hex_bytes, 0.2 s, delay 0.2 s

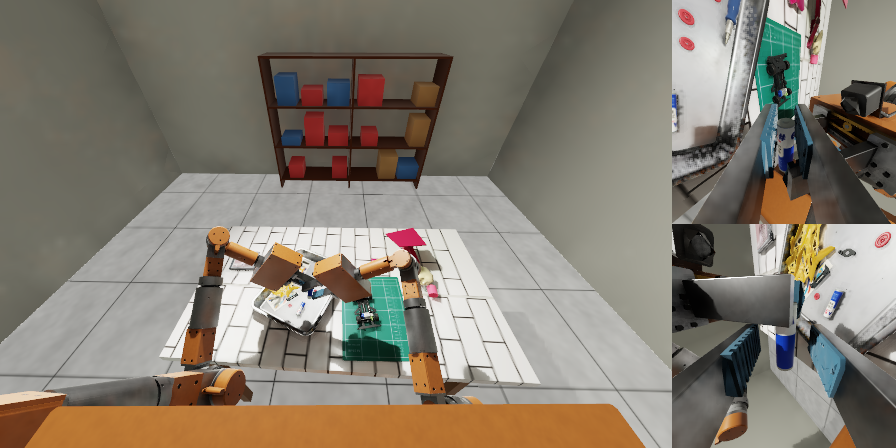R -74 601 382, -82 57 5, 57 82 -2, 39. L -80 602 410, 82 57 -4, 57 -82 -2, 13. Base. Camera 753, 0 66 75, 100 0 0

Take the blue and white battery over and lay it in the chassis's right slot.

8038128027F5800808EB38008008007FE808802EBC800800800
